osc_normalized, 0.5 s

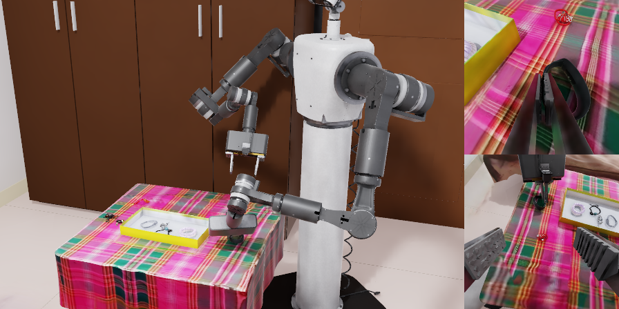R 347 33 171, 34 56 -75, 90 -43 9, 79. L 457 195 23, -17 -69 -70, -97 24 0, 4. Camera 989 1678 878, -32 -88 -34, -94 34 0

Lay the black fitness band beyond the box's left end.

[0.000, 0.000, 0.000, 0.000, 0.000, 0.000, -1.00, 0.004, 0.002, 0.032, 0.007, -0.002, 0.014, 0.60]
